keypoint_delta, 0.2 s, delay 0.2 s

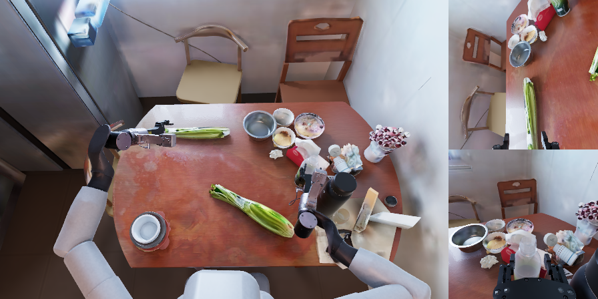R 327 1002 468, 30 24 92, 95 0 -31, 52. L -235 931 603, 51 67 53, -2 63 -78, 58. Camera 1241, -2 87 49, 100 2 0

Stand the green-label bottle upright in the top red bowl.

R502502505504499498496499501 L500500500500497503500503496
